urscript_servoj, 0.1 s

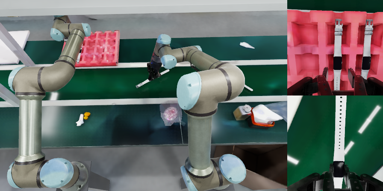R joints 101 -55 86 -116 -77 -110, 607 -61 63, -13 21 -97, -86 -52 0, 23. L joints 89 -29 36 -105 -90 -2, 900 486 95, 14 1 -99, -2 100 1, 45. Camera -99 -4 1026, 51 0 -86, -2 -100 -1
servoj([1.7615, -0.9669, 1.5012, -2.0321, -1.3413, -1.9195]) # right
rq_move(189) # right
servoj([1.5478, -0.5144, 0.6282, -1.8361, -1.5710, -0.0283]) # left
rq_move(123) # left

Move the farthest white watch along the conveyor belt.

servoj([1.7675, -0.9702, 1.5095, -2.0395, -1.3430, -1.9241]) # right
rq_move(255) # right
